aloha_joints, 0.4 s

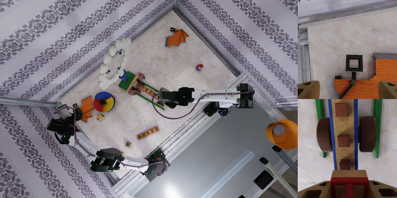R joints 46 99 77 -58 -3 29, 236 -47 99, 7 14 -99, 30 -95 -11, 31. L joints 24 140 122 -32 24 26, 600 478 92, 70 -14 -70, -22 -98 -1, 58. Camera 259 98 950, 9 -6 -99, -65 -76 -1
[0.422, 2.451, 2.136, -0.553, 0.417, 0.454, 0.60, 0.797, 1.723, 1.336, -1.017, -0.044, 0.511, 0.32]

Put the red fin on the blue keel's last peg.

[0.419, 2.453, 2.136, -0.552, 0.424, 0.459, 0.61, 0.803, 1.730, 1.333, -0.998, -0.047, 0.487, 0.00]
